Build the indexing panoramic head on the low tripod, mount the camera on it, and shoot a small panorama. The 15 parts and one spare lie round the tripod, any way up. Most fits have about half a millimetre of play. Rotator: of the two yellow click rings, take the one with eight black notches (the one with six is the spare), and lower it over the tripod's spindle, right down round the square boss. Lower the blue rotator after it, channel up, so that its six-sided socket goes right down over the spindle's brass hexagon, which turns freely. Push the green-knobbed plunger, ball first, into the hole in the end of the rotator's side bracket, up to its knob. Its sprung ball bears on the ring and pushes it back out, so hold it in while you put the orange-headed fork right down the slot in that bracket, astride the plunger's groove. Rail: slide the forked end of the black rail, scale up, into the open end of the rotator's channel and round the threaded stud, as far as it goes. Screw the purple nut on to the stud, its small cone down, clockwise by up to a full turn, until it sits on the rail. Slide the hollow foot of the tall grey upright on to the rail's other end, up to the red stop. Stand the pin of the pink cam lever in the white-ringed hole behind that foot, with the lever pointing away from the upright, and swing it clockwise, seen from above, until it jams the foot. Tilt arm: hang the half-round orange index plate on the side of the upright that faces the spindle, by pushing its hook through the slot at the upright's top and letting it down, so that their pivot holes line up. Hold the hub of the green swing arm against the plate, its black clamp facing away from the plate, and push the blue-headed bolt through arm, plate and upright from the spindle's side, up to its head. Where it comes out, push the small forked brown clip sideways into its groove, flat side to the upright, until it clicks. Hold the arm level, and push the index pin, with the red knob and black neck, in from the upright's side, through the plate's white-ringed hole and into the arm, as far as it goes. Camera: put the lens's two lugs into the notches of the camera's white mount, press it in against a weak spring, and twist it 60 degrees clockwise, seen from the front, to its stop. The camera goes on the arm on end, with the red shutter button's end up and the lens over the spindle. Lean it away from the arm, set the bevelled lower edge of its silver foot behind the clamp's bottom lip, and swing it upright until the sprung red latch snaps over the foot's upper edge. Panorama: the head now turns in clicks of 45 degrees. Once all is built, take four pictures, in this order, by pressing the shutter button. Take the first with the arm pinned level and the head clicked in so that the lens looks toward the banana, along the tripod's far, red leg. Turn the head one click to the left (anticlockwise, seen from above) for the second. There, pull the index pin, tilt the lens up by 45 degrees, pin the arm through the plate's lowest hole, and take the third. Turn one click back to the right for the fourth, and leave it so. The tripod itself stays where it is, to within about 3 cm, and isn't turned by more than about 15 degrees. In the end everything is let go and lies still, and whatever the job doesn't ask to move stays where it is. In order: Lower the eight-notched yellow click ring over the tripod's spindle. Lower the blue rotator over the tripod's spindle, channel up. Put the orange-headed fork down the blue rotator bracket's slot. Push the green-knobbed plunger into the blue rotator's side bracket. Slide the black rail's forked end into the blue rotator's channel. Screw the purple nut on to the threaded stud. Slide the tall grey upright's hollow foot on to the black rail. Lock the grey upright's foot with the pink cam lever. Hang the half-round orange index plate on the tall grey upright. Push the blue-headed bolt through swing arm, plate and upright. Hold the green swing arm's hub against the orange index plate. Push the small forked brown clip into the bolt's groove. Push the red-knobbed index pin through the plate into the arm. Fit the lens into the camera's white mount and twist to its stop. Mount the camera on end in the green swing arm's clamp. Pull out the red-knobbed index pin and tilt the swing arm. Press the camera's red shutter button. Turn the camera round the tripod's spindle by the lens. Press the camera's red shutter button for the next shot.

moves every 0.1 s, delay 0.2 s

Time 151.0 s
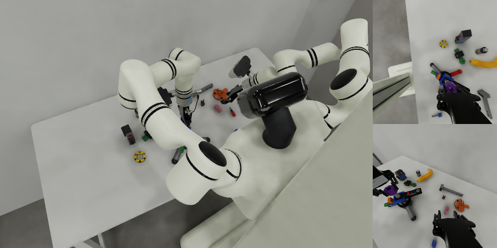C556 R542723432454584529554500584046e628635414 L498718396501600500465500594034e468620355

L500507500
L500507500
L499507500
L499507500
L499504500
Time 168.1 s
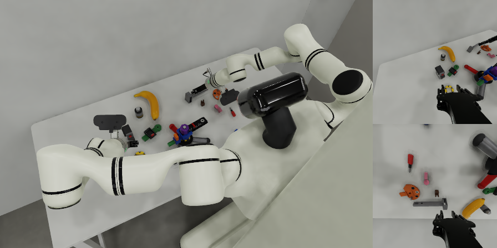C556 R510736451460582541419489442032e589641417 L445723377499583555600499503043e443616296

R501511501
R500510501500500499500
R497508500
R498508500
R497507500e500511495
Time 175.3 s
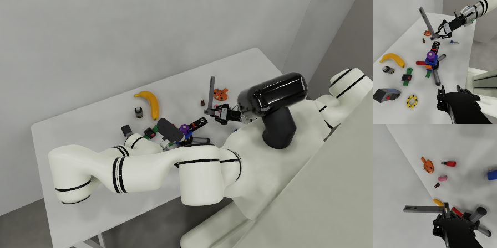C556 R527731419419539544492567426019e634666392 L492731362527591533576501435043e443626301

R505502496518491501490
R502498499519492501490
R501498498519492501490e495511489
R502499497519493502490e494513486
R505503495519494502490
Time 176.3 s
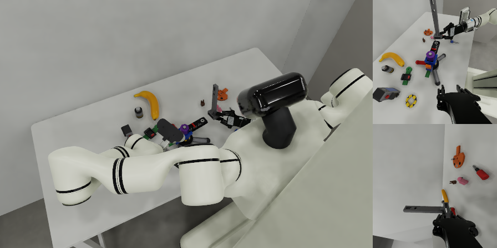C556 R532733416407507537501599483019e627676382 L492732362527591532576500435043e443627301

R496501494508499501490
R492499494503499501490
R493498495502499501490
R494499496
R496499498e500502494
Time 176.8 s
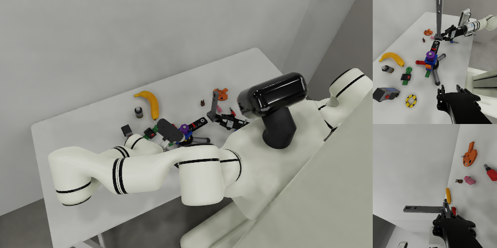C556 R531733413406500535499600498019e619682376 L492732362527591532576500435044e443627301

Re502501495
R501503498
hold
hold
hold
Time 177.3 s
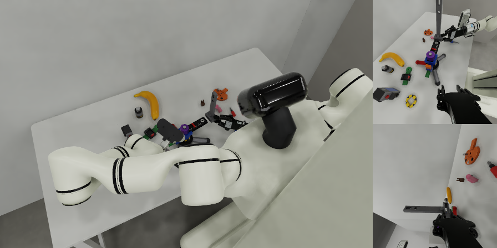C556 R529733412406499534499600499019e618683374 L492732362527591532576500435044e443627301

hold
hold
hold
R498499500
R496499500500501499490
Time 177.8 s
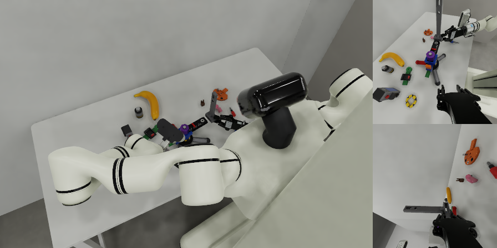C556 R529733412406499534499600500019e618683374 L492732362527591532576500435044e443627301

R496500499
R498501499
R498501499
R496500498
R498500499
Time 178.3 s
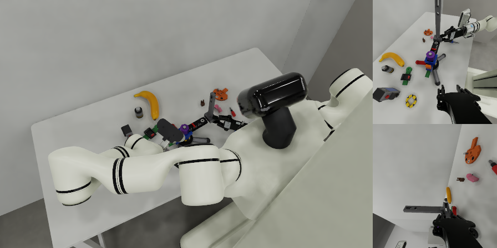C556 R528733412406500535500600500019e619682374 L492732362527591532576500435044e443627301

hold
hold
hold
R499500500
R498500499
R498500499
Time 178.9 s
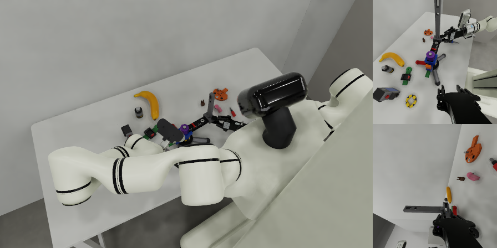C556 R527733411406500535500600500019e619682374 L492732362527591532576500435044e443627301

R498500499
R498500498
R498500498
R498500498
R497500498
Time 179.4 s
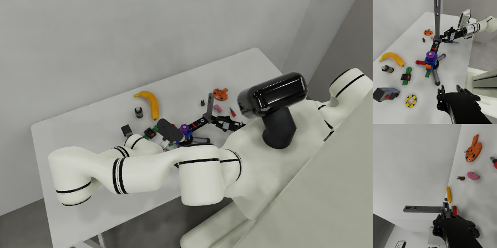C556 R526733411406500535500600500019e619683374 L492732362527591532576500435044e443627301

R495500497
R494500496
R495500496e500502493
R495501496e499502493
R494501493
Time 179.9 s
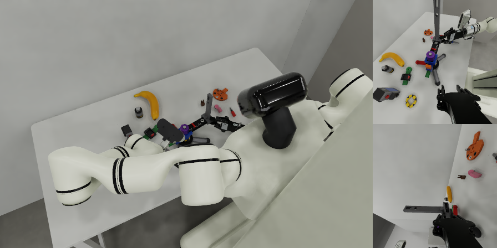C556 R525732410406500535500600500019e619683373 L492732362527591532576500435044e443627301

R494501494
R494501495
R493501495
R494501495
R495501495
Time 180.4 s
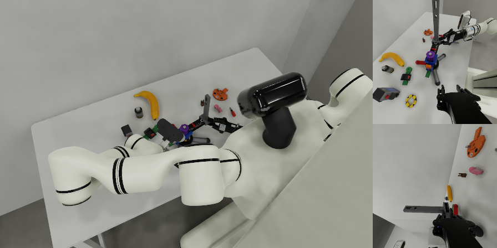C556 R522732408406500535500600500019e618684371 L492732362527591532576500435044e443627301

R494501495
R494501495
R494501495
R493501494
R500500500500500500490
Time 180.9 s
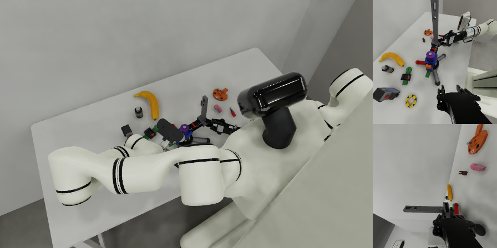C556 R520732407407500536500600500019e617684370 L492732362527591532576500435044e443627301

hold
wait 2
R497501497
R495501495498499500490
R496501495
R496501495
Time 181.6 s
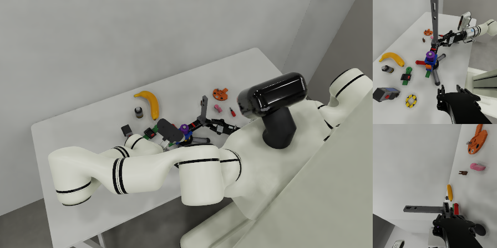C556 R520732407407500536499600499019e617684370 L492732362527591532576500435044e443627301

R495501495
R495501496
R495501496
R494501495
R495501496
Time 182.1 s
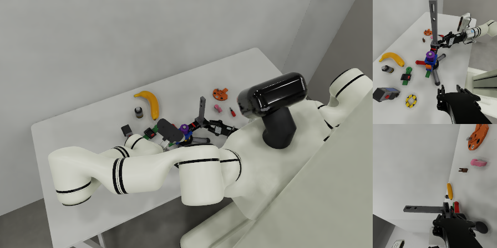C556 R518732405406500535499600498019e617684369 L492732362527591532576500435044e443627301

R496501496
R495501495
R495501496
R497501496
R497501497
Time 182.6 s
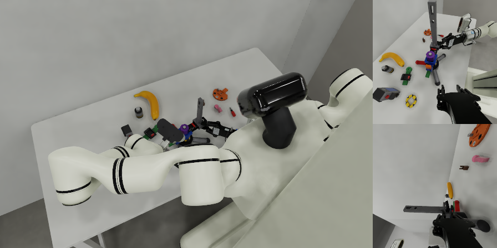C556 R515732404406500535499600498019e616685369 L492732362527591532576500435044e443627301

R497501497
R497501497
R497501497
R497501497
R498501497
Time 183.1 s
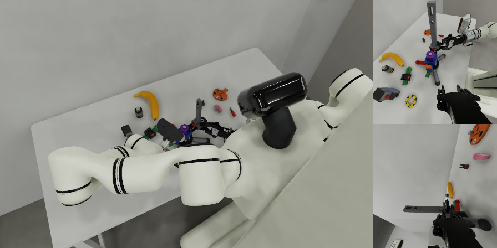C556 R514732403406500535499600498019e615685368 L492732362527591532576500435044e443627301

R498501498
R499501498
R499501498
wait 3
R500501499500500500514
R500501499500500500511
R500501500500500500509
hold
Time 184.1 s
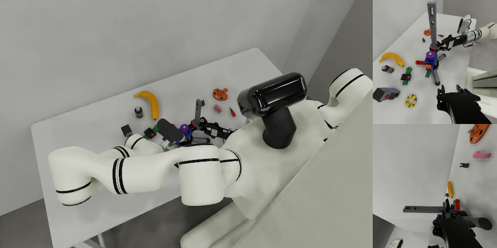C556 R514732402406500535499600498024e615685368 L492732362527591532576500435044e443627301

hold
hold
hold
R509499497
R518499494
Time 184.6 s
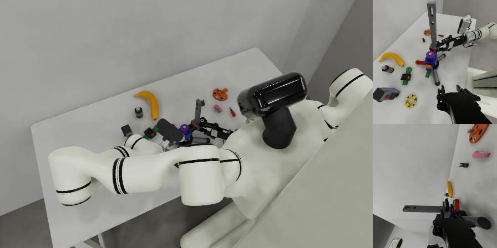C556 R514733402406500535500600498029e616685367 L492732362527591532576500435044e443627301

R525501498502500493500
R526501504505501486500
R523501511505501483500
R517503514505501481500
R512501515505500481491
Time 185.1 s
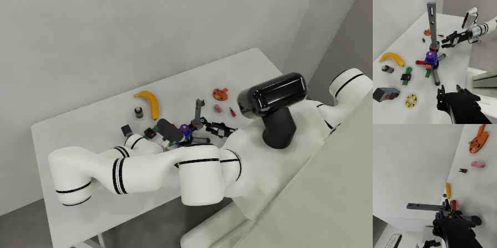C556 R522732402407509536511599503029e628681366 L492732362527591532576500435044e443627301

R511501514504500482491
R511501513505499482494
R510501512504499481500
R509501512504498481500
R508501510504498482500
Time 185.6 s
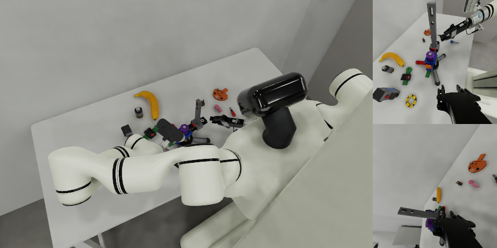C556 R527732410415536538544589514021e639675363 L492732362527591532576500435044e443627301

R507502512504497482500
R506502512503496483500
R505501513504495483500
R505502514505495482500e480510515
R504502514504495482500e477509521
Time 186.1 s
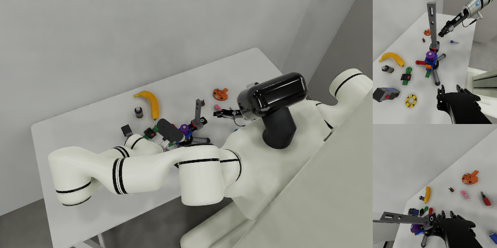C556 R532733418430561537570568522021e635677361 L492732362527591532576500435044e443627301

R502503512503495484500
R503503515503494483500
R505505515503494482500
R504505515503493483500
R504506516502493483500
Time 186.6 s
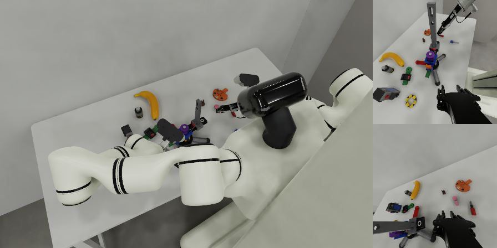C556 R536736425450579536586540532021e625680375 L492732362527591532576500435044e443627301

R505506517502492482500e475483545
R505505516501492482500e474479543
R506506517501493484500
R504507514501494487500
R503506510501496490500
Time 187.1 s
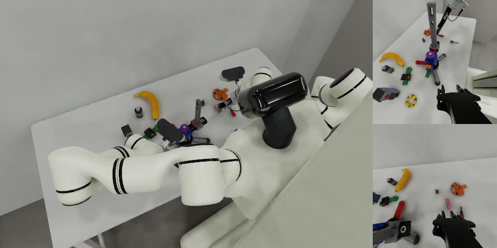C556 R540741432473591532589511543021e613674394 L492732362527591532576500435044e443627301

R500507505500497495500
R498508501
R499508501
R499507501
R500507502
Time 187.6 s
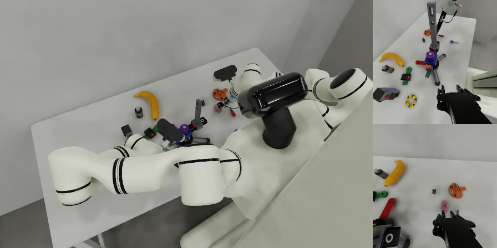C556 R541745436482593531588501548021e607671399 L492732362527591532576500435044e443627301

R501508501500500499500
R501506500e498497503
R500502500e499497504
R500499502
hold
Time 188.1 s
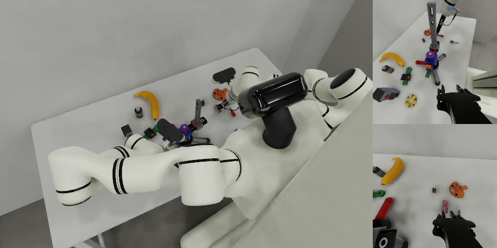C556 R541748436483593531588500548021e606671399 L492732362527591532576500435044e443627301

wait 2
R500503502
R500506503500499499500
R499506502
R498505501
R498506501
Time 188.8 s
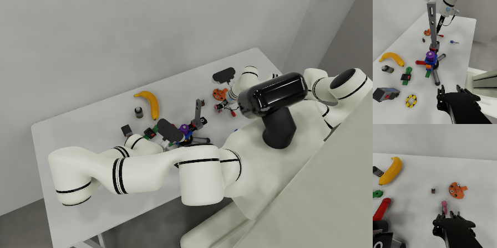C556 R541749438483594531588500548021e606671399 L492732362527591532576500435044e443627301

R499507501
R498506501
R498506502
R498506502501499500500
R499505501
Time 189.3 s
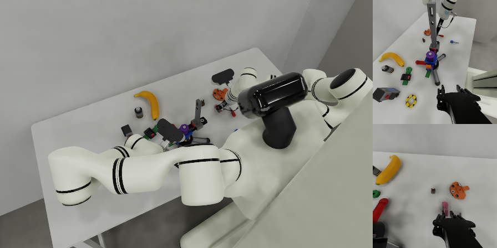C556 R540752438483594531587500548021e605671399 L492732362527591532576500435044e443627301

R499504500
R500505501
R499505501
R499503500
hold
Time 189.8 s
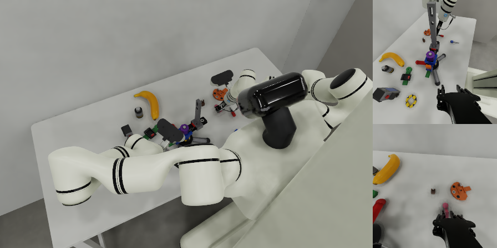C556 R540755439483593532587499549021e604672399 L492732362527591532576500435044e443627301

hold
hold
R500500500500499500479
R500500500500499500479
R501500500500500500490
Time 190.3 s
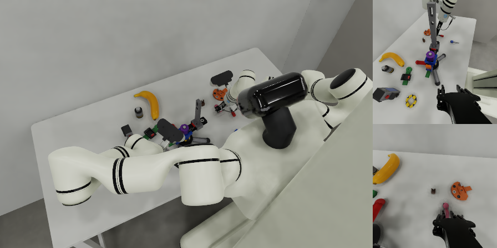C556 R540755439483593532587499549016e604672399 L492732362527591532576500435044e443627301

R500500499500500500491
R500500500500500500491
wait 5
R500490499
R500479499500499499491
R496476496500492496491
R493476493500485494491
R491478491500482493491e491479519
